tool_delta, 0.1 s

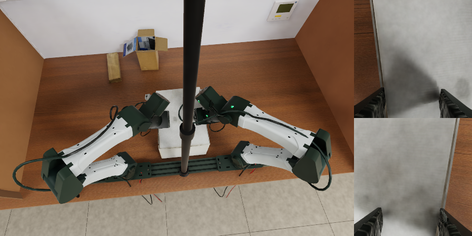R 87 725 378, -30 87 38, 94 22 24, 51. L -74 726 366, 23 86 45, 97 -23 -6, 51. Camera 890, -1 89 46, 100 2 0

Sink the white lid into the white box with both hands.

R517486494492505502499 L508504502510502496499
